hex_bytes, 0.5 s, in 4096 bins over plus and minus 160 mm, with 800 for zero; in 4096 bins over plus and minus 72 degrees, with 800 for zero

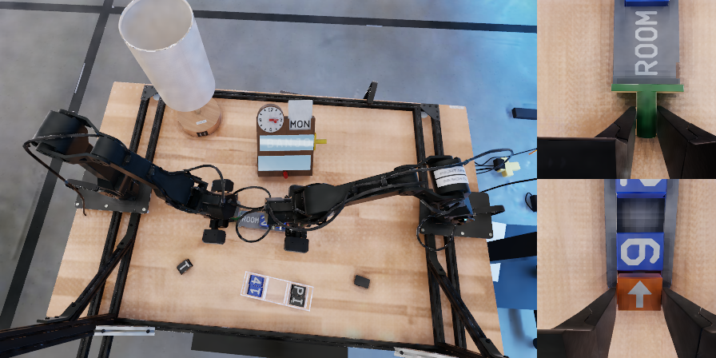R 74 880 178, -15 99 2, 10 0 99, 31. L -107 890 198, 41 91 -4, -11 1 -99, 14. Camera 905, 0 94 34, 100 0 0

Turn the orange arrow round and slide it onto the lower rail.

890801818800800800FF7800800800800800800FFF
